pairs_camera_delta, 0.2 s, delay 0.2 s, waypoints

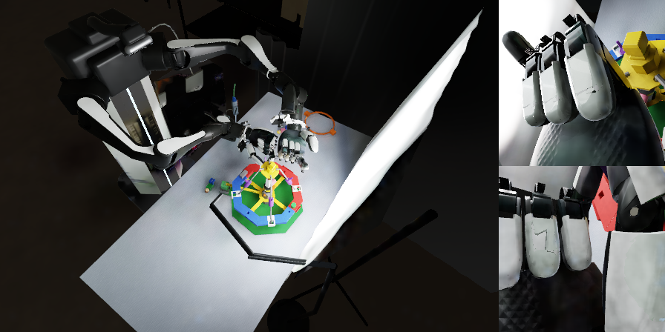R 61 -13 1023, 16 99 -5, -99 15 -8, 14, tips 39 87 65, 40 49 70, 23 74 8, 39 72 -5, 53 72 -17. L 180 -25 804, 60 52 -60, -31 85 42, 40, tips 29 -105 73, 31 -40 76, 20 -74 9, 32 -73 -5, 47 -73 -20. Camera 1024, 0 -54 -84

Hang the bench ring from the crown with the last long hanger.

R: position x=+0 y=+2 z=+2 rotation rx=-1.3 ry=+0.0 rz=+1.0 grip=-14 thumb thumb_x=+0 thumb_y=+0 thumb_z=+0 index index_x=+0 index_y=+0 index_z=+0 | L: position x=-1 y=+0 z=-1 rotation rx=+0.1 ry=+0.0 rz=-0.1 grip=+5 thumb thumb_x=+0 thumb_y=+1 thumb_z=+0 index index_x=+0 index_y=-1 index_z=+0 ring ring_x=+0 ring_y=+0 ring_z=+0
